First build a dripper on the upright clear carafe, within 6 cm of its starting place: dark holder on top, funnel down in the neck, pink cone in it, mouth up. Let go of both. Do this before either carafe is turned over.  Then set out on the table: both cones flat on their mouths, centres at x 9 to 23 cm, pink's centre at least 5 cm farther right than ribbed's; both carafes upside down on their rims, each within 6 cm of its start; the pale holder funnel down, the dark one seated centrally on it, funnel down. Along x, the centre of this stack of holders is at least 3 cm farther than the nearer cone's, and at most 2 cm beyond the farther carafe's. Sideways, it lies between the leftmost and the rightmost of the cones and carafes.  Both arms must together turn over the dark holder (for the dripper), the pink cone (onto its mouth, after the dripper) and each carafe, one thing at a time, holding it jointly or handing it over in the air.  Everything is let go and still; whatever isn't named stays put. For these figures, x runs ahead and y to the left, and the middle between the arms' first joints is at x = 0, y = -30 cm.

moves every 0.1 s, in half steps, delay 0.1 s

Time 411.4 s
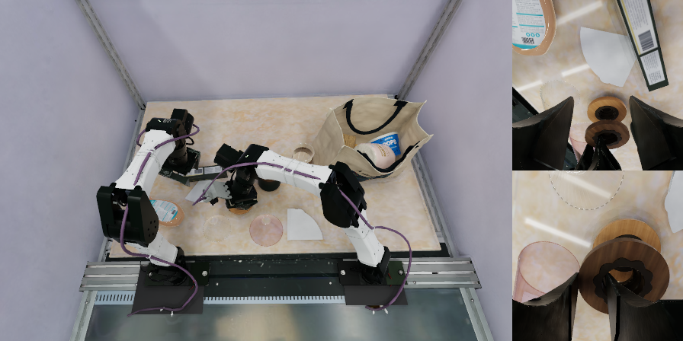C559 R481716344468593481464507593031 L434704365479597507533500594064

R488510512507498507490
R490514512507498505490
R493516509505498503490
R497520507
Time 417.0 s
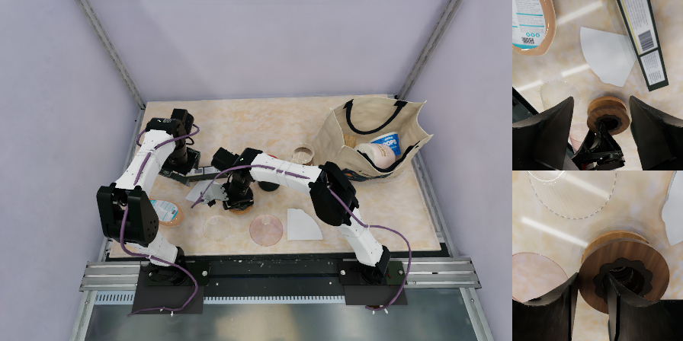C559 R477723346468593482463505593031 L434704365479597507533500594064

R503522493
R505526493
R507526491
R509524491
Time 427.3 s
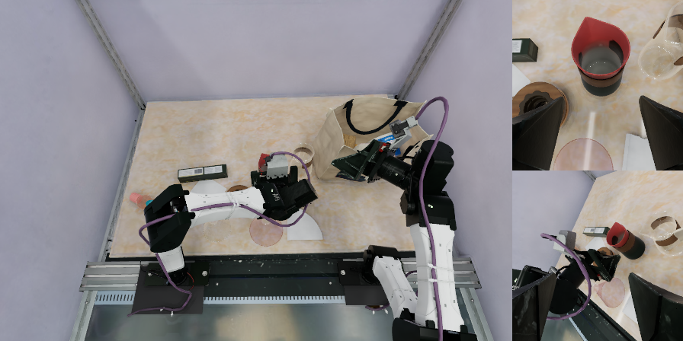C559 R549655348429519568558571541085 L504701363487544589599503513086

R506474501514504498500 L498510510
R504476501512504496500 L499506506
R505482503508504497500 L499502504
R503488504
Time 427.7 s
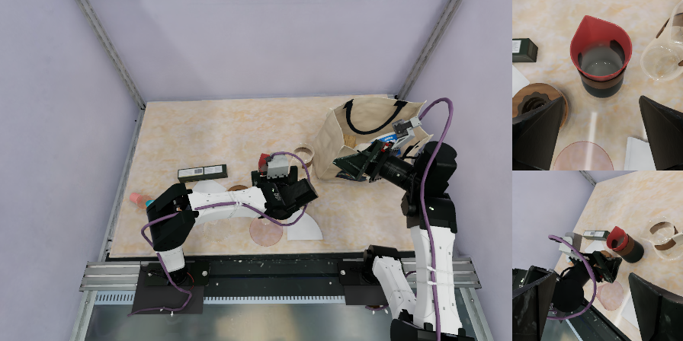C559 R549652348430516570559568543085 L504703364486544589599504514086

R503496504 L498496502
R503502504
R502504502
hold
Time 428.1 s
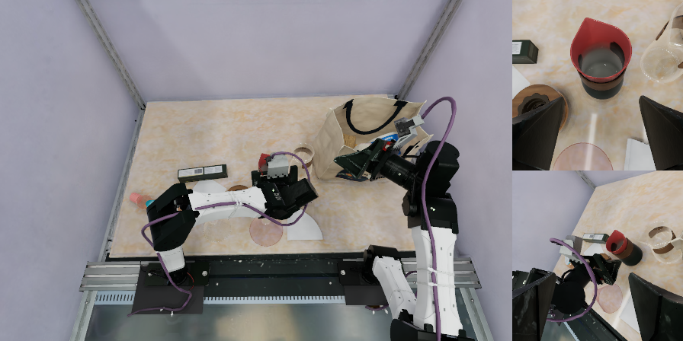C559 R550651349431515571560568543085 L504702365485543589599504514086

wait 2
L499504506
L498506514
L496514529
L498518539
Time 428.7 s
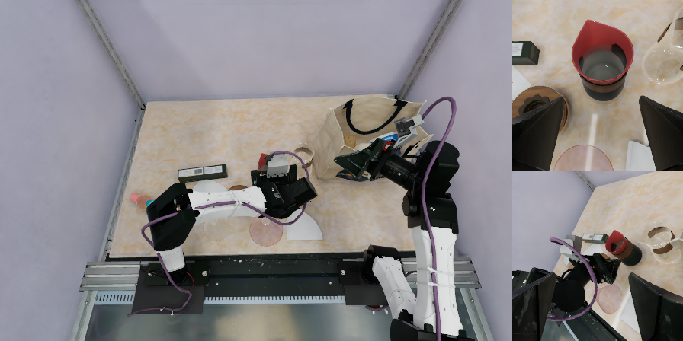C559 R550652349431515571560567543085 L503702366485542589599504515086

L501524548
L506528552495504497500
L512528549495506495500
L515528546495508495500
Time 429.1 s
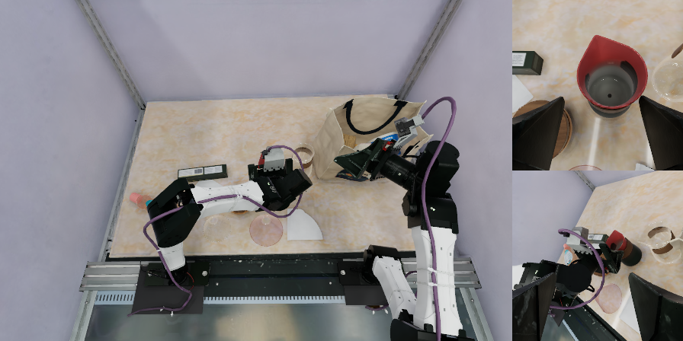C559 R550652349431515571560567543085 L500706375481541589598506518086

L517524534495508495500
L518522526495510495500
L518516513495510495500
L519510505495510493500
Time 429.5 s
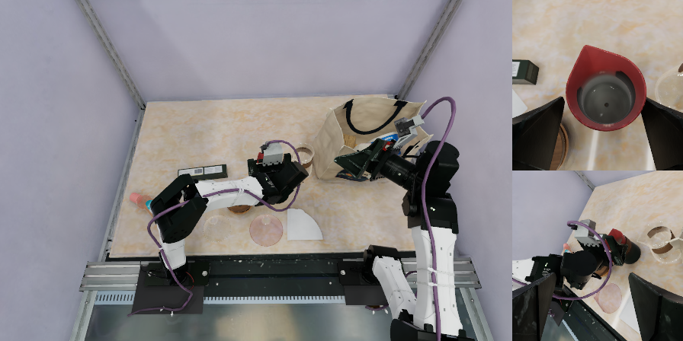C559 R550652349431516571560567543085 L499708380481541589598507518086

L520508501495508493500
L520508497495508493500
L518506497495506493500
L518508497495506495500
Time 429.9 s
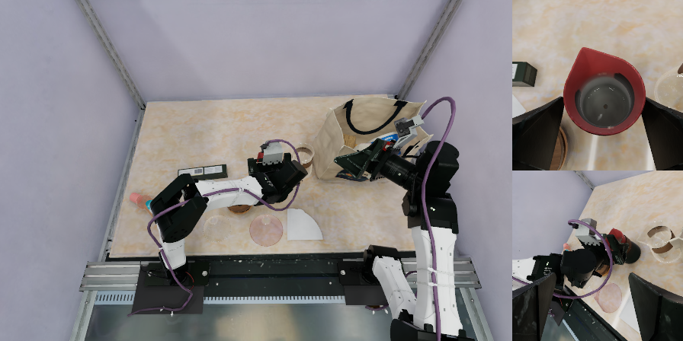C559 R550652349431516571560567543085 L500708380482541589598506517086

L516506498495506495460
L512504498497504496460
L510500498499502496460
L508500499499502496460
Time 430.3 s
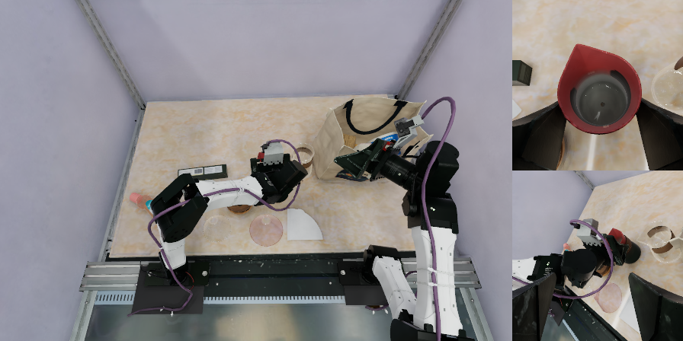C559 R550652349431516571560567543085 L501709380484543589599505515075

L506500499499502496460
L506500499500502498460
R496496503499502506500 L506490499
R493492505500506510500 L504482499
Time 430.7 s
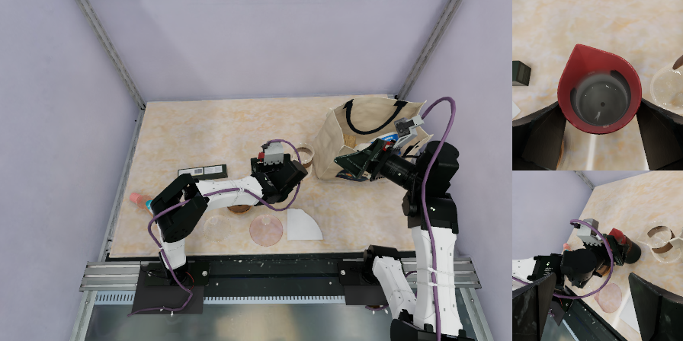C559 R550652349431516571560567543085 L501709380484543589599505515075

R486484512499514520500 L502462498499500496490
R481476521498524529500 L500444498501500494490
R478474528498530537500 L491428495504498483490
R481470537496536543500 L483412495510496472490
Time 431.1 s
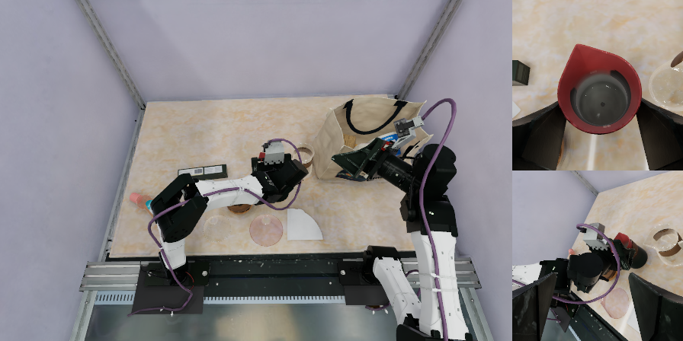C559 R547650348433511573557571541085 L502709380486545588599506513075

R488466542497542545500 L471398492516492459490
R493464546497544547500 L460394492521490450490
R495460545499548547500 L456408493520488444490
R499458547499550549500 L463420494519486440490
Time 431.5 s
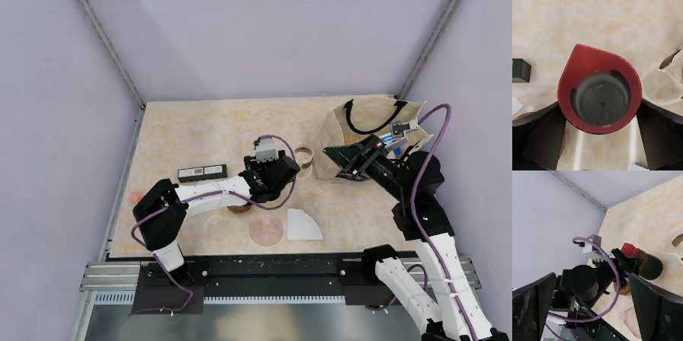C559 R541646351442502581547583531085 L498700376493545589599489513075

R499458547499550549500 L472436492519486436490
R504460550500550551500 L478444489518486434490
R504464554498552551500 L482454487516488431490
R502468552496552553500 L486458486515488427490
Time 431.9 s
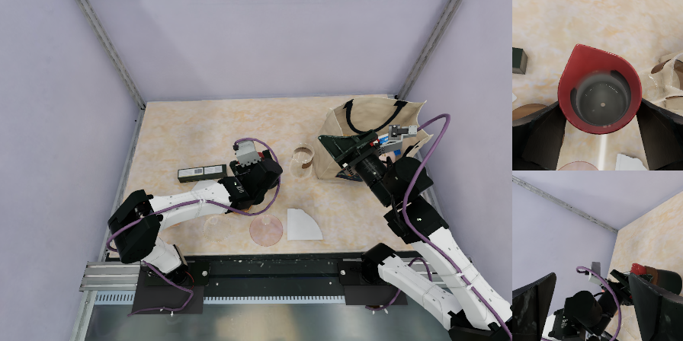C559 R537640355456493589535590524085 L493698373501544590593467515075

R499464549496552553500 L488460486514486423490
R501460544498552555500 L492462485514486421490
R504460540500550555500 L494462485514486421490
R505454534503548556500 L494460485514486419490
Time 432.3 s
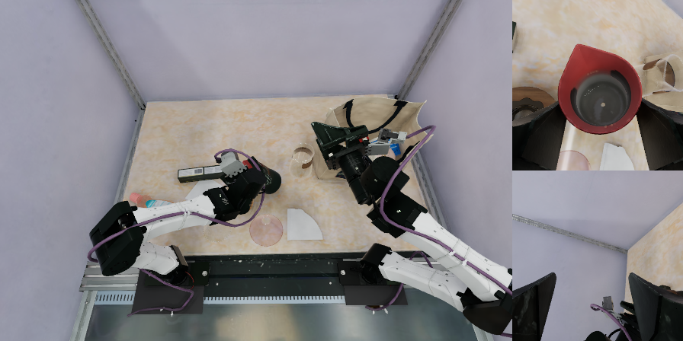C559 R532638362475491596522596515085 L490701367509543590581444519075

R505464519508538551500 L494456487514486417490
R503472508511526547500 L494452487514486417490
R499500492517510534500 L493442495516486417490
R491532483519496521500 L492434503516486417490
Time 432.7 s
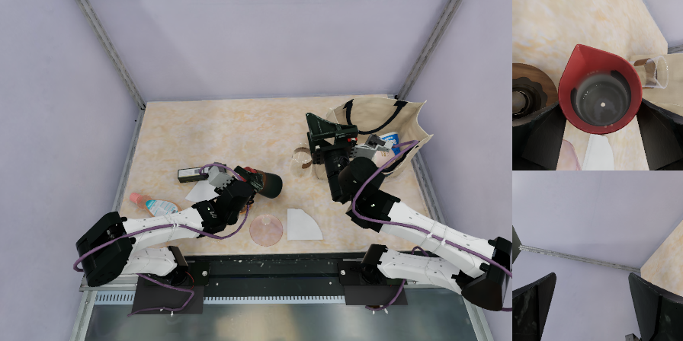C559 R529636365490485598508598516085 L487703363517540590561424522075

R478566477519484507500 L492422515518484420490
R465574471522474497500 L492412526521484424490
R463556469521470495500 L494410529520486432490
R453554471519468493500 L491404534523486436490
